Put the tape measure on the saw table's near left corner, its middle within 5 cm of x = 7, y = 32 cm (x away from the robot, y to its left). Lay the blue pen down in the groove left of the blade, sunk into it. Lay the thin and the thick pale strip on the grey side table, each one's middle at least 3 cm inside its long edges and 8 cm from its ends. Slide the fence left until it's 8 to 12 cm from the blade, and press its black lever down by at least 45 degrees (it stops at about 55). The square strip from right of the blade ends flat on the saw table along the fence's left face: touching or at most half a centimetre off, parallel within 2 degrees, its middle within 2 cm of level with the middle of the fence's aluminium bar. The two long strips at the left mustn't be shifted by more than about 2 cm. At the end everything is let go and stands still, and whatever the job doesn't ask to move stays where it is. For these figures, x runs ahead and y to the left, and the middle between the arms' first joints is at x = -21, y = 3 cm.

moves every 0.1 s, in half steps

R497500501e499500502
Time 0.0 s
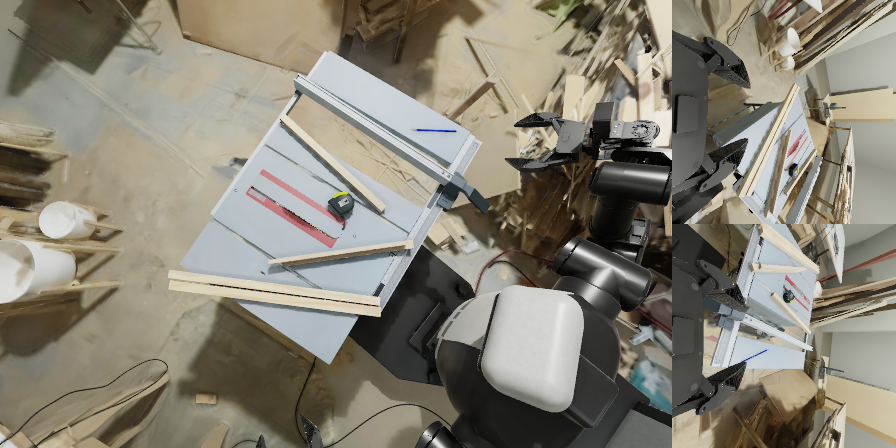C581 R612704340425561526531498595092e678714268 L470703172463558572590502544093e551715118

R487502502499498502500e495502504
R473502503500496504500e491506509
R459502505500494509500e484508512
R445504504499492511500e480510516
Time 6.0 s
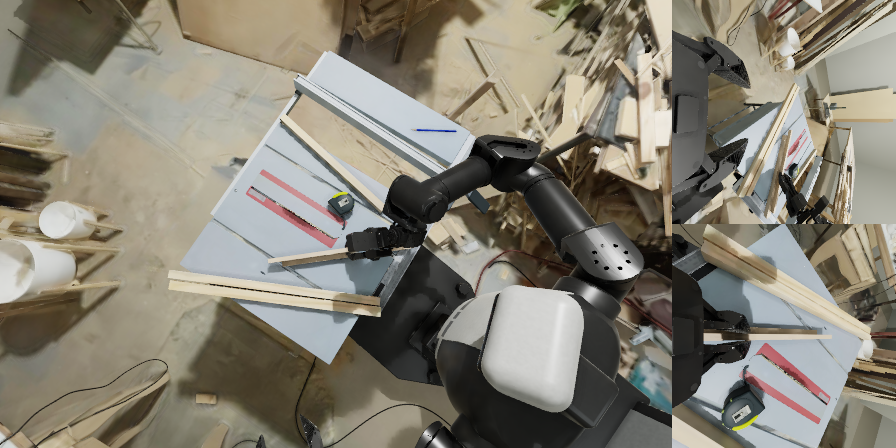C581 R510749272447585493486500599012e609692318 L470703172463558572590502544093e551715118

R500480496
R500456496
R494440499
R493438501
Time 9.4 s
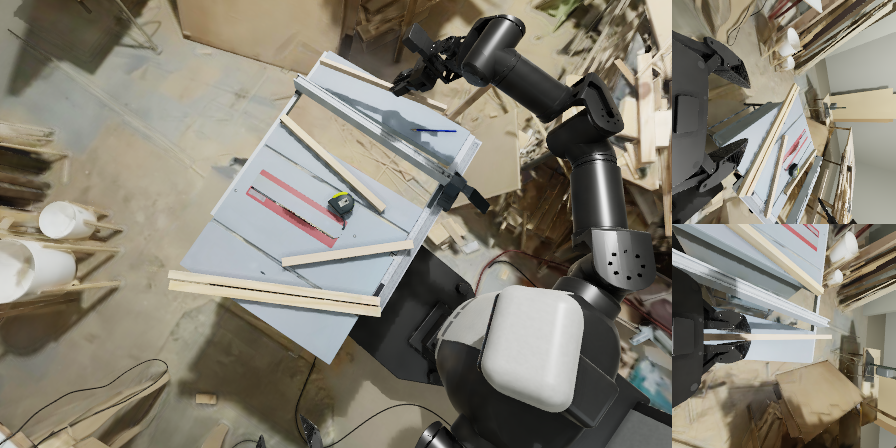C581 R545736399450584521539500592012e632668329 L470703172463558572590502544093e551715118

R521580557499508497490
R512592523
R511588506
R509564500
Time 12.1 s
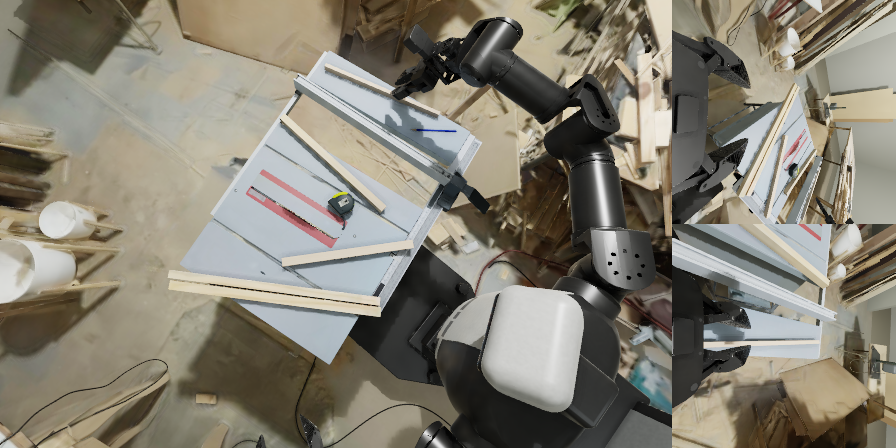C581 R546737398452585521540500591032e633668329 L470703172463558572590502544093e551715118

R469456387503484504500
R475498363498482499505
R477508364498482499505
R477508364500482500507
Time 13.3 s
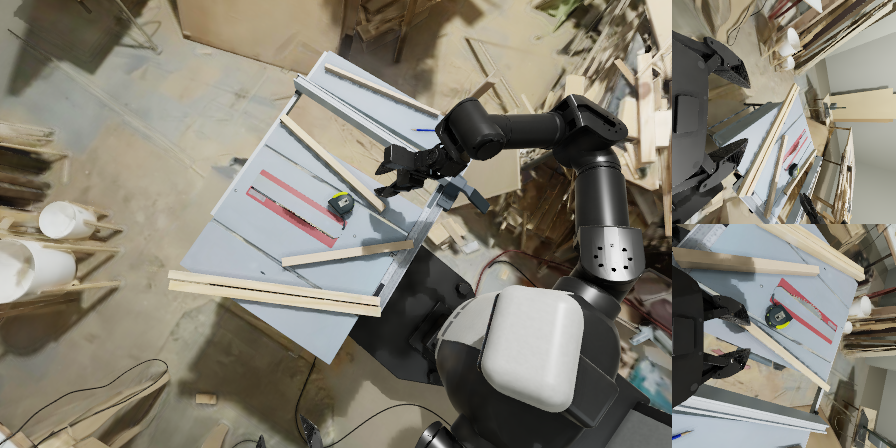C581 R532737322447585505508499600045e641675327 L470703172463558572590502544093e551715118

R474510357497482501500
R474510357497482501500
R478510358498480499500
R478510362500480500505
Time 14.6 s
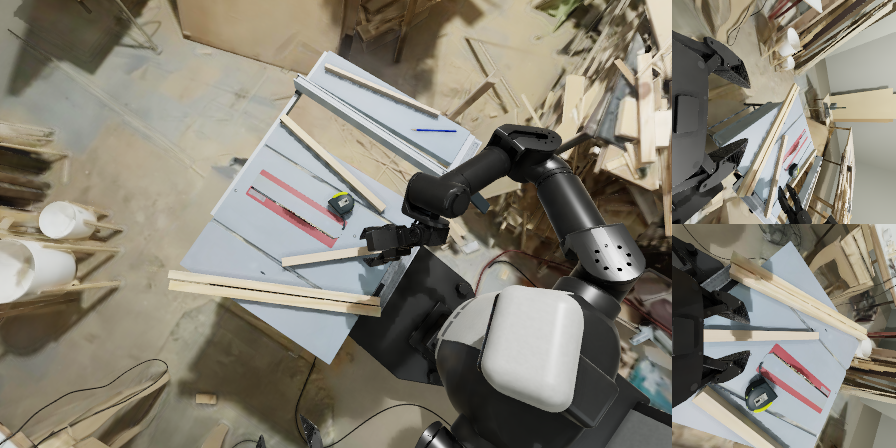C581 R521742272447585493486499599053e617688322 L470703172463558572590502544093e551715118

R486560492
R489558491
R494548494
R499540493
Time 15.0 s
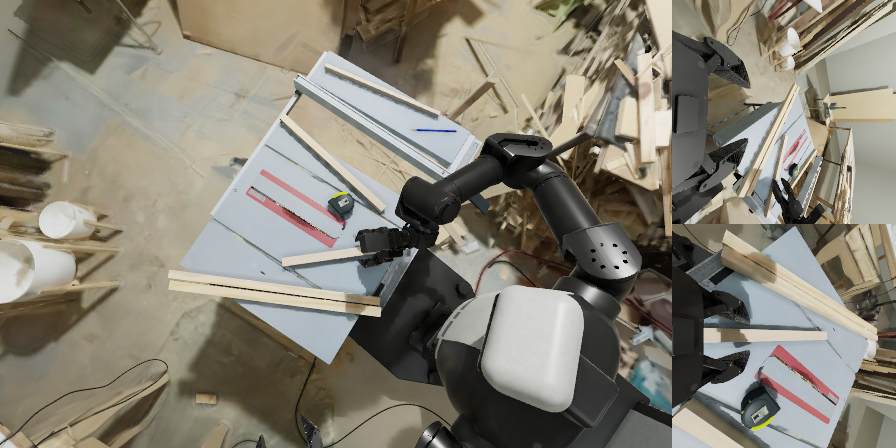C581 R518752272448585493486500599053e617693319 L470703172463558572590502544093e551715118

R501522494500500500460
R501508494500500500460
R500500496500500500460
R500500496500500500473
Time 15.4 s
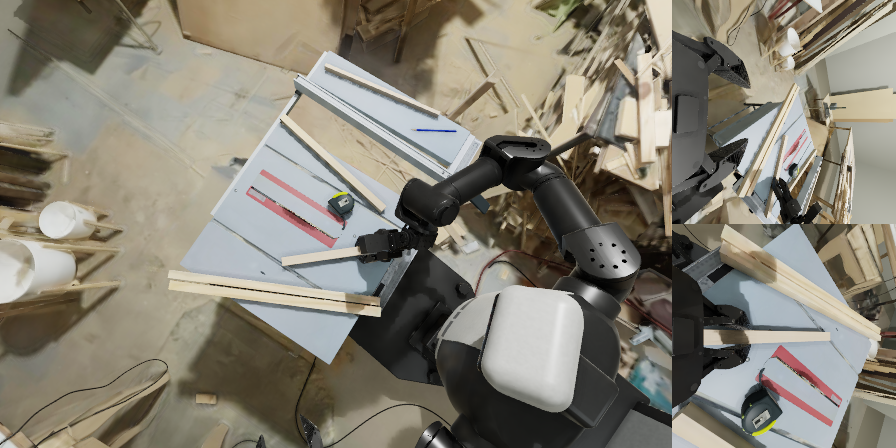C581 R518754272448585493486499599026e617694319 L470703172463558572590502544093e551715118

R500500496500498500475
R500500496497498501475
R502500496498500499475
R502478501
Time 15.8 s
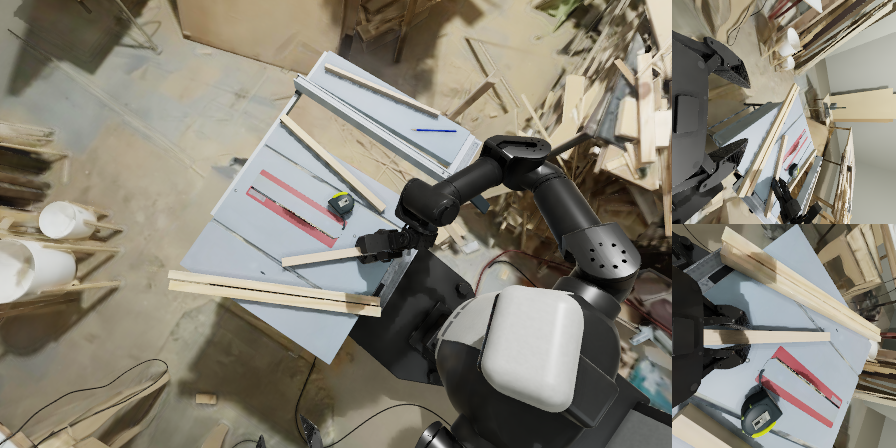C581 R519754271448585492486500599026e617694319 L470703172463558572590502544093e551715118

R500456500
R493440501
R494436499
R494460499
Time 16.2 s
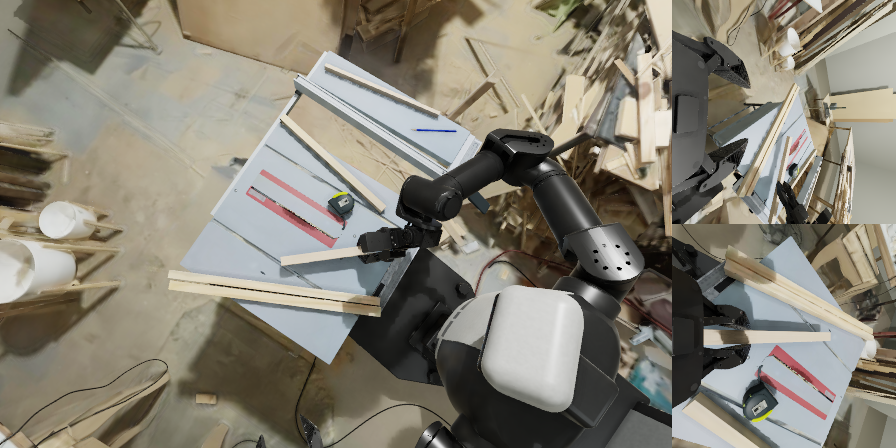C581 R519745271449585492486501599026e615690321 L470703172463558572590502544093e551715118

R494482499
R498496499
R499496497
R499496497
hold
R498496499
R498496499
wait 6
R504480523
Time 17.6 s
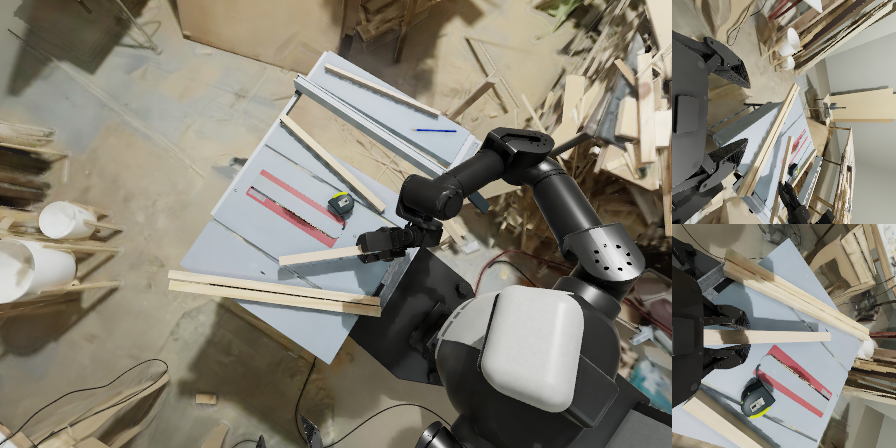C581 R519743271448585492485501599026e615688321 L470703172463558572590502544093e551715118

R507458545499502502490
R506448592503510504490
R511450613502514501490
R513470633503518499490
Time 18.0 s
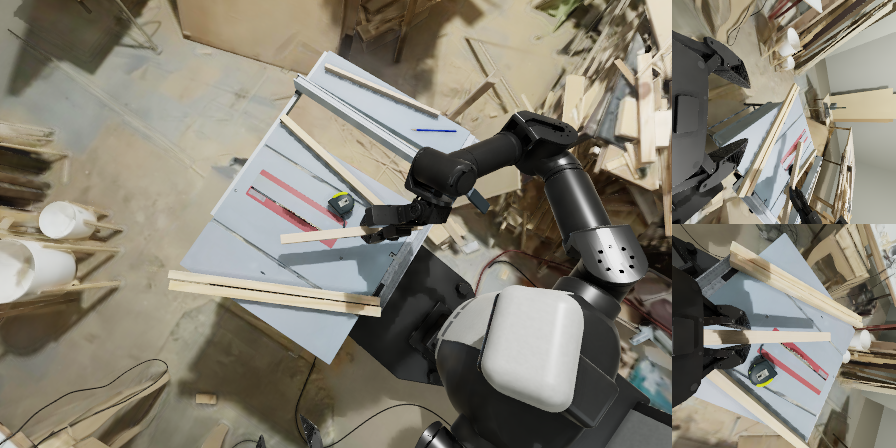C581 R521734288448585495491501600026e622682325 L470703172463558572590502544093e551715118

R515486638502520501490
R517498642502520501490
R518500640500520500490
R519502639501520498490
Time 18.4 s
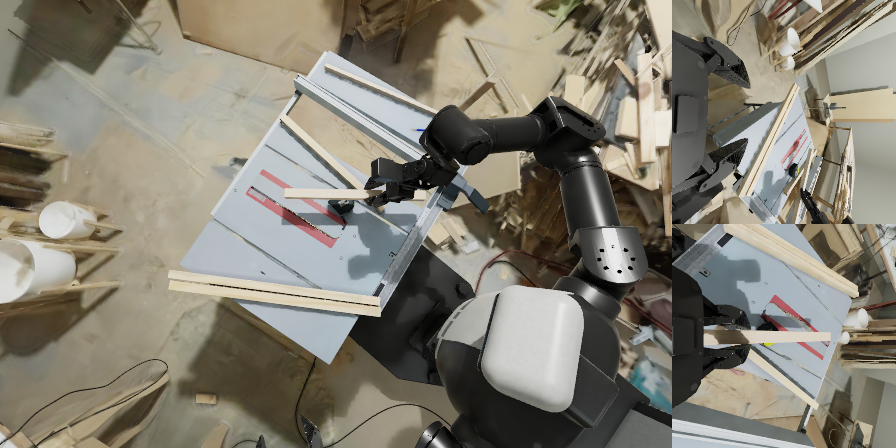C581 R524733315447585501503500600026e632677327 L470703172463558572590502544093e551715118

R521502640501522498490
R519500639500520500490
R518498640502520501490
R521498640503520499490
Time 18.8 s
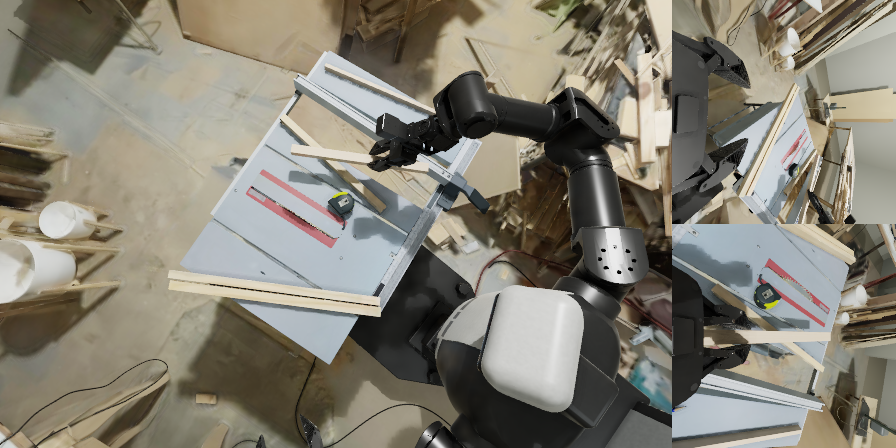C581 R527733341448585508516500599026e635674328 L470703172463558572590502544093e551715118

R522500638500520500490e503472506
R522500638500520500490e497472505
R523500641503522499490
R519500639503520499490
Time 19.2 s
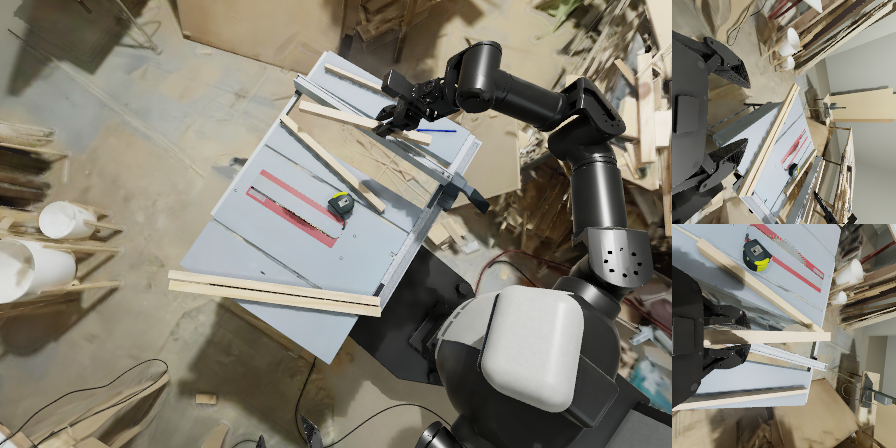C581 R531733368449585515529500596026e634669329 L470703172463558572590502544093e551715118

R517500635500518500490
R518514629500518500490
R516526623501518498490
R514558586501514498490
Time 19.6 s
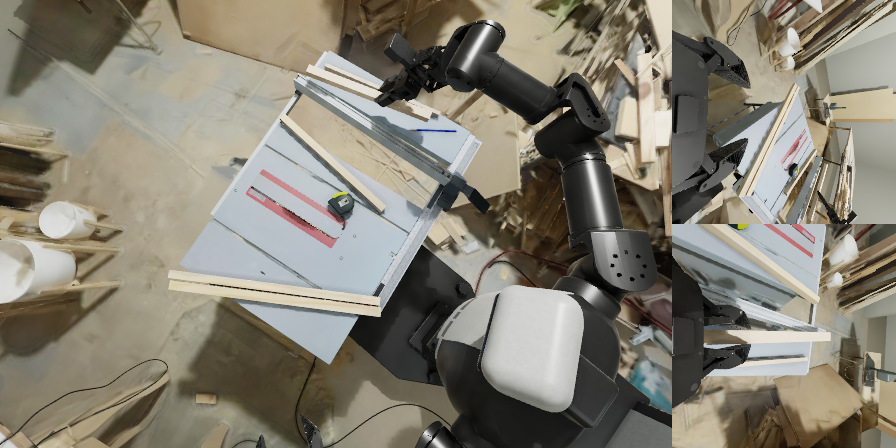C581 R534736393451584521539500592026e625668329 L470703172463558572590502544093e551715118

R511576554501510498490
R512586523
R511580509
R506556501
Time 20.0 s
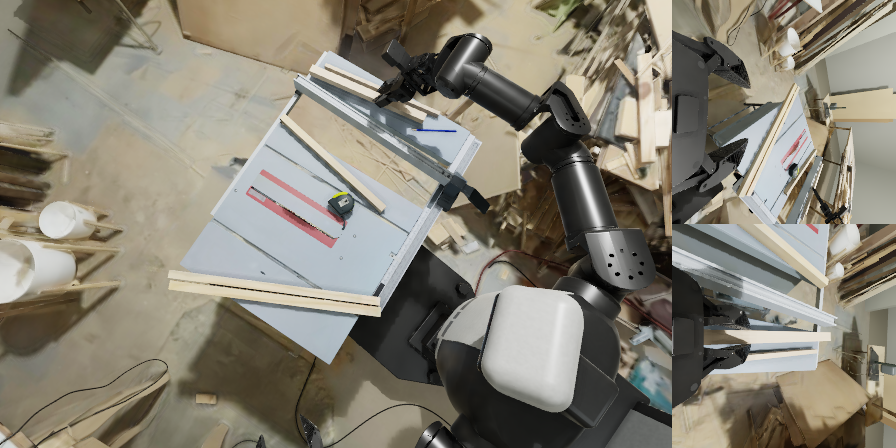C581 R534750397452585522542500591026e620672328 L470703172463558572590502544093e551715118

R507544499
R505522503500500500514
R505512503500500500512
R504504505501500498511
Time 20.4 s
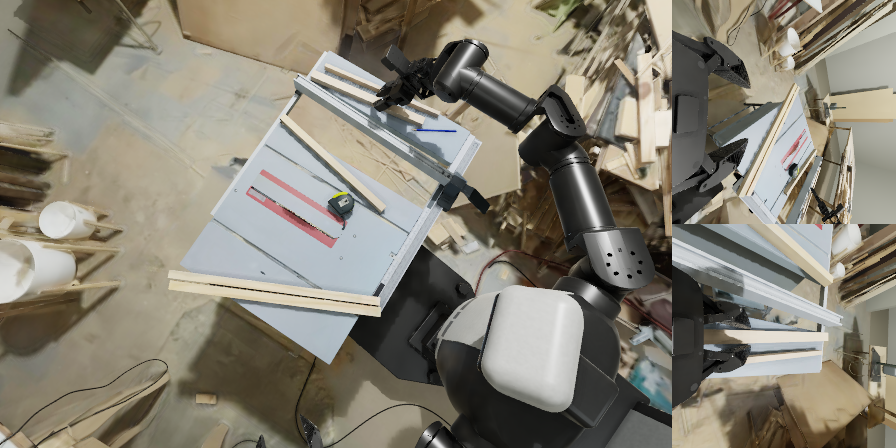C581 R534753397451585522542501591034e620674327 L470703172463558572590502544093e551715118

R505506503
R506504501
R506504501
R508504502
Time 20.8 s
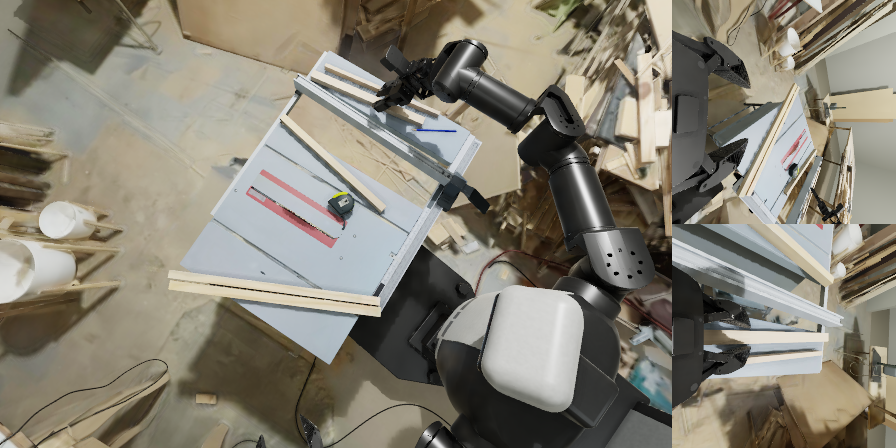C581 R534753397452585522542500591037e619674327 L470703172463558572590502544093e551715118

R507506504
R507506504
R508504502
R506504501
R507504504
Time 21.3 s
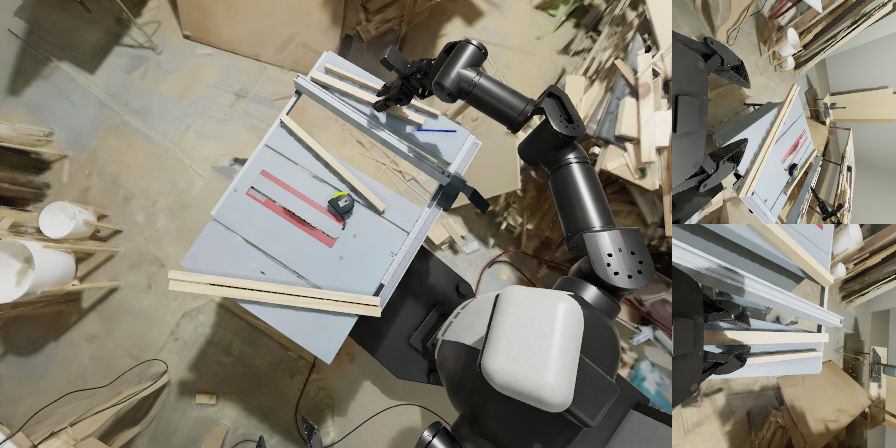C581 R534753397452585522541500591037e619674327 L470703172463558572590502544093e551715118

R509506505
R507504504
R505504503
R505504503
R506504501
R506504501
R508506502
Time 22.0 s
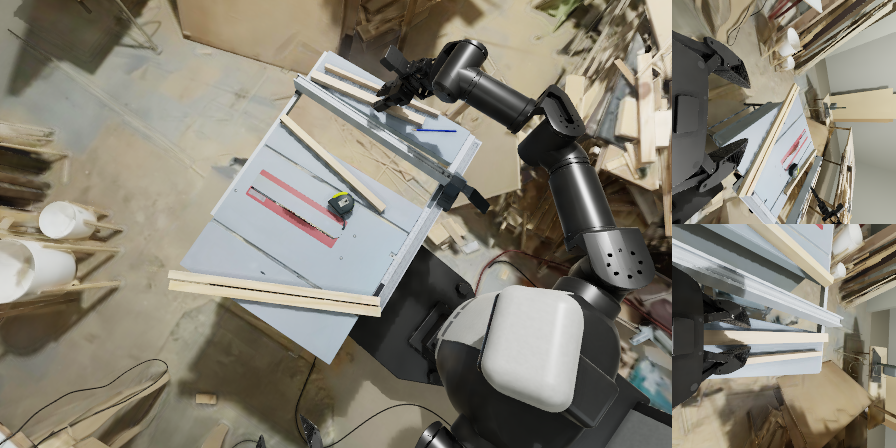C581 R534753397452585522541500591037e619674327 L470703172463558572590502544093e551715118

R509506505
R509506505
R508506502
R506504501
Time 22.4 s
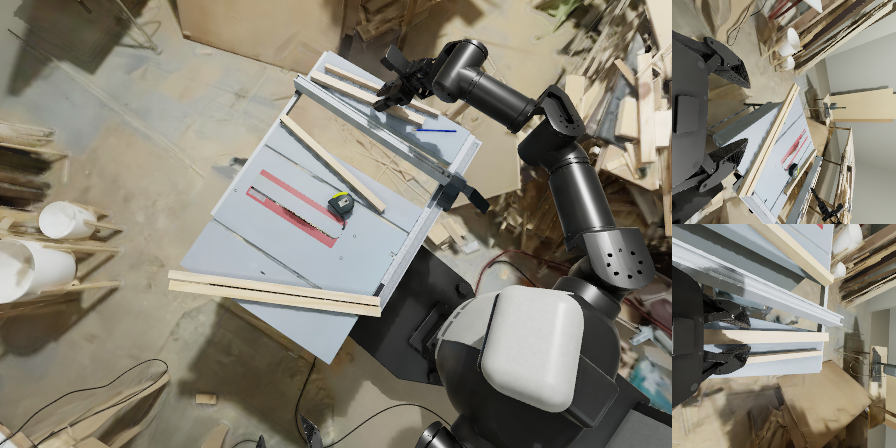C581 R534753397452585522542500591037e619674327 L470703172463558572590502544093e551715118

R507504504
R509506505
R507506504
R506504501
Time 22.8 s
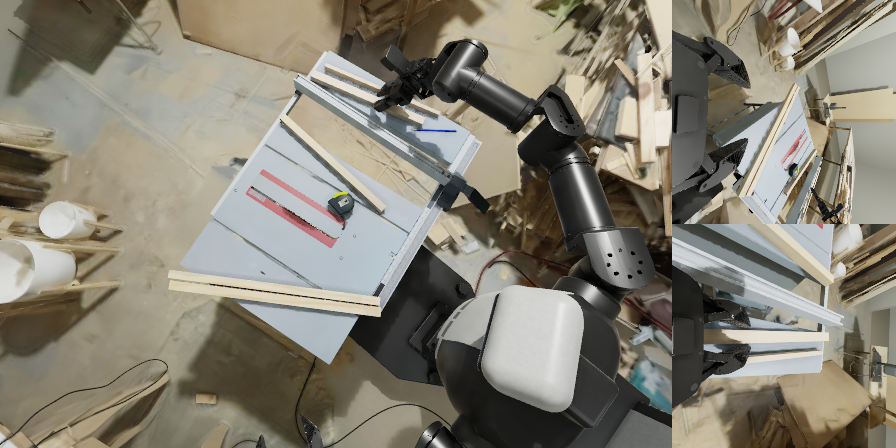C581 R534754397452585522542501591037e619674327 L470703172463558572590502544093e551715118

R506504501
R507504504
R509506505
R509506505
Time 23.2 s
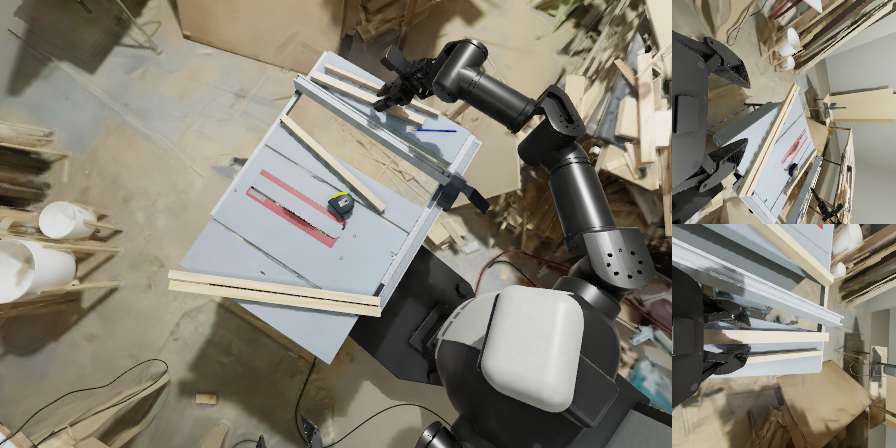C581 R534753397452585522542501591037e619674327 L470703172463558572590502544093e551715118

R508504502
R506504501
R507504504
R509506505
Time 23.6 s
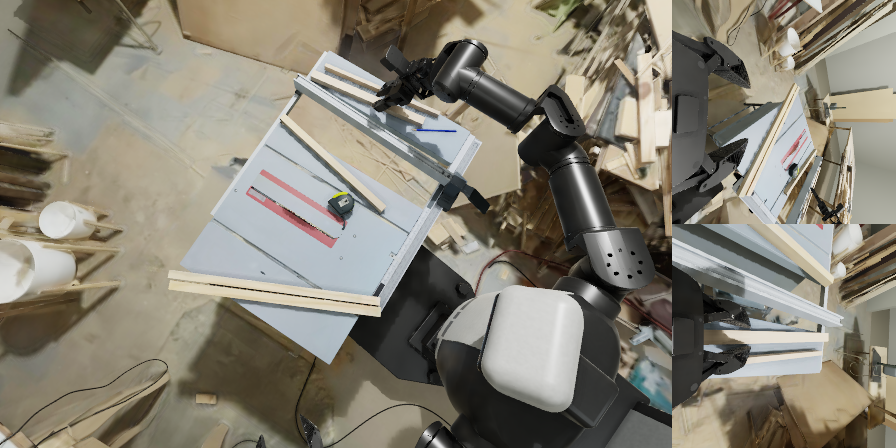C581 R534753397452585522542500591037e620674327 L470703172463558572590502544093e551715118

R507506504
R506506501
R506504501
R506504501
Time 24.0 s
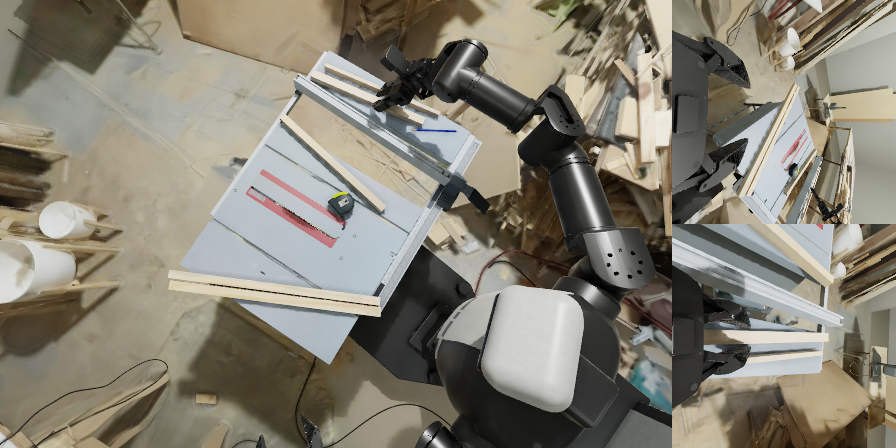C581 R534753397452585522542500591037e619674327 L470703172463558572590502544093e551715118

R507506504
R507506504
R507506504
R506504501
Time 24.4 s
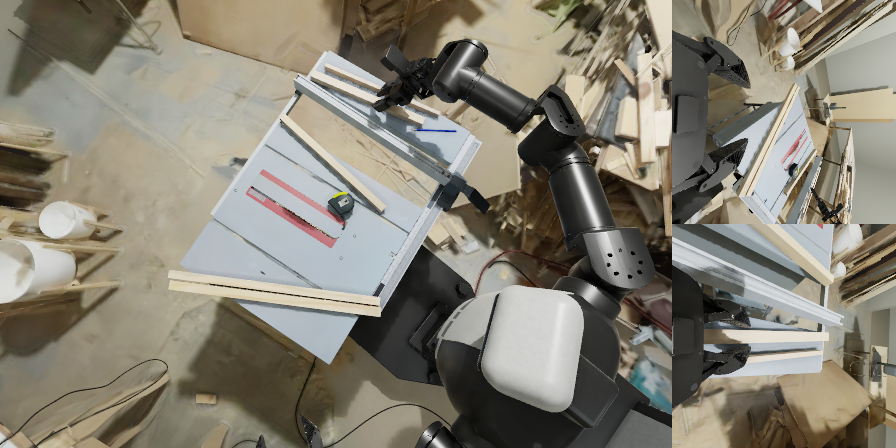C581 R534753397452585522542500591037e619674327 L470703172463558572590502544093e551715118

R506504501
R506504501
R509506505
R509506505
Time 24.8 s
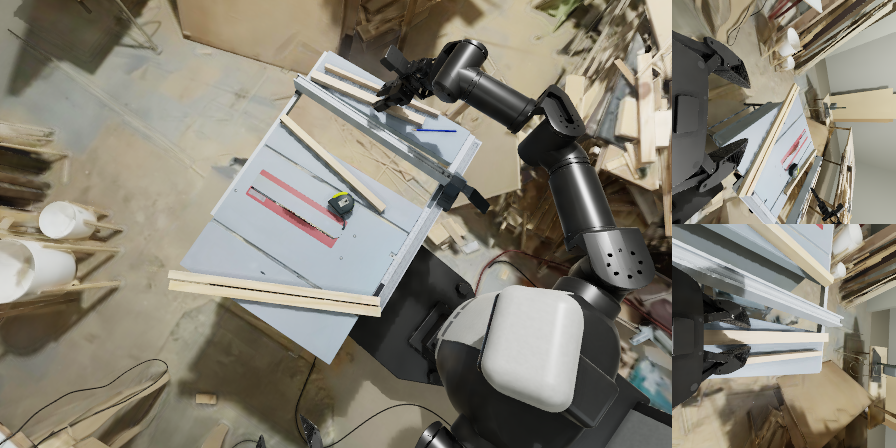C581 R534753397452585522542500591037e619674327 L470703172463558572590502544093e551715118

R507506504
R506504501
R506504501
R506504501
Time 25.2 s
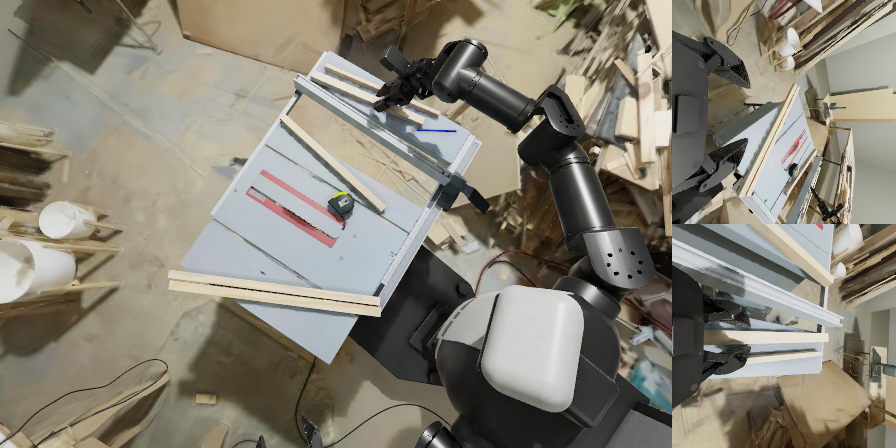C581 R534753397452585522541500591037e619674327 L470703172463558572590502544093e551715118

R509506505
R509506505
R509506505
R506504501
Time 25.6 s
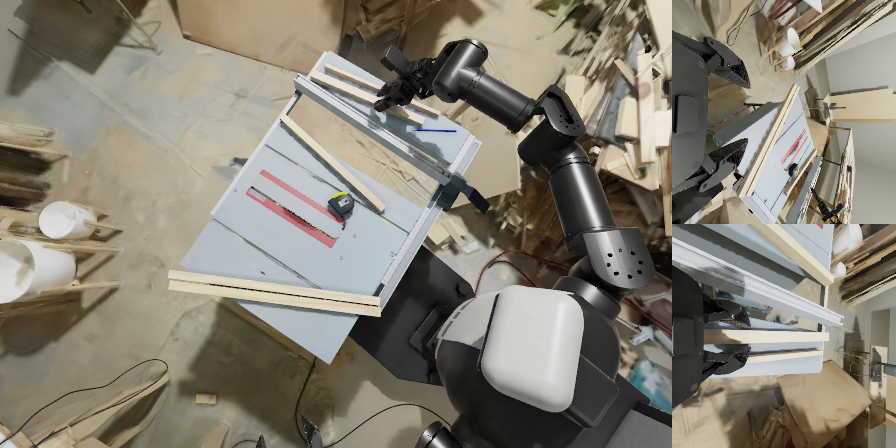C581 R534753397452585522542500591037e619674327 L470703172463558572590502544093e551715118

R506504501
R507504504
R509506505
R509506505
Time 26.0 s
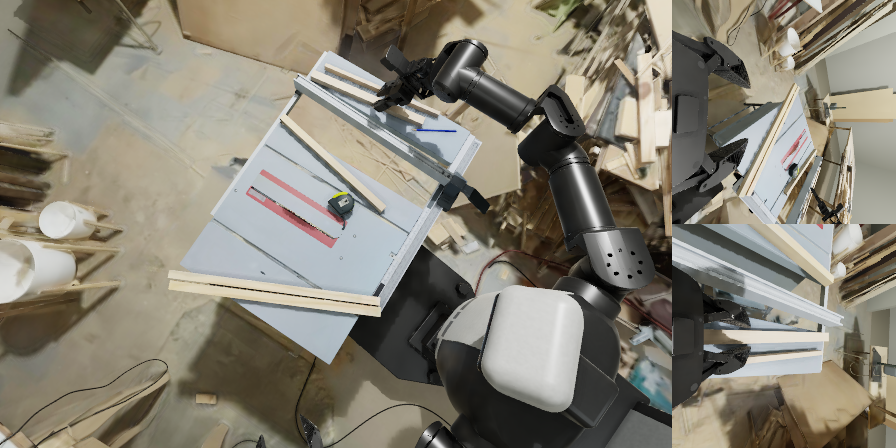C581 R534753397452585522542500591037e619674327 L470703172463558572590502544093e551715118

R507504504
R506504501
R508492502 L507506529500512500500
R511480501 L516514559498526499500
R515462502 L524522593498540499500
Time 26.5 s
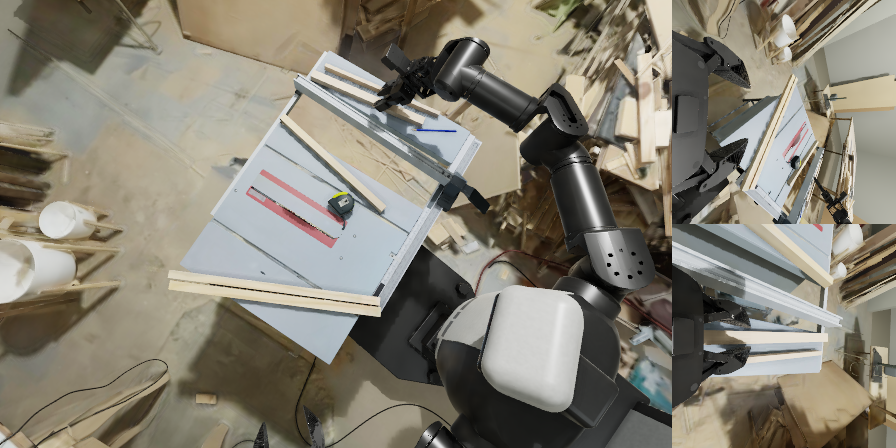C581 R535751397452585521542500591037e621673328 L472705180472559576594502533093e548715119

R516452500 L529528612498548499500e463484489
R528448495502496501500 L533530623498552499500e450478486
R540450490502494501500 L535534620496552498500
R557466484501492498500 L535534622496552498500
